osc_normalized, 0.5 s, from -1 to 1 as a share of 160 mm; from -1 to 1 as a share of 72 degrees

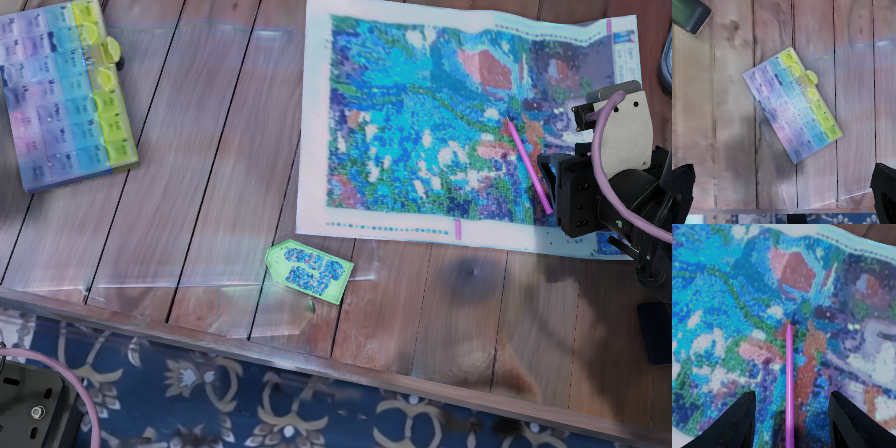R 350 -207 81, 64 39 -66, 51 -86 -1, 36. L 276 353 317, 45 -1 -89, 1 -100 2, 90. Camera -5 5 717, 34 0 -94, 21 -97 8

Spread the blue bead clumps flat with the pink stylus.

[0.001, -0.008, -0.004, 0.000, 0.000, 0.000, 0.19, 0.000, 0.000, 0.000, 0.000, 0.000, 0.000, -1.00]
